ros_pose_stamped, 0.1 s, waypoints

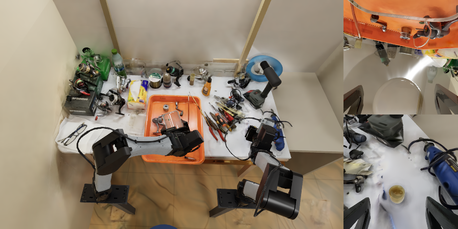R 315 -421 84, 79 -31 -52, -36 -93 0, 64. L 305 5 130, 89 18 -42, -28 94 -19, 81. Camera -155 0 960, 53 2 -85, 3 -100 0
right_pose: {position: {x: 0.3155, y: -0.4206, z: 0.0843}, orientation: {x: 0.858, y: -0.160, z: 0.480, w: 0.089}}
right_gripper: {position: 0.0635}
left_pose: {position: {x: 0.3053, y: 0.0052, z: 0.1300}, orientation: {x: -0.172, y: 0.825, z: -0.002, w: 0.538}}
left_gripper: {position: 0.0812}

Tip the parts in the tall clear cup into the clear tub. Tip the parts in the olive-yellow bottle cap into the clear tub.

right_pose: {position: {x: 0.3164, y: -0.4206, z: 0.0856}, orientation: {x: 0.859, y: -0.160, z: 0.478, w: 0.088}}
right_gripper: {position: 0.0644}
left_pose: {position: {x: 0.3480, y: 0.1055, z: 0.1485}, orientation: {x: -0.529, y: 0.681, z: -0.299, w: 0.409}}
left_gripper: {position: 0.0763}
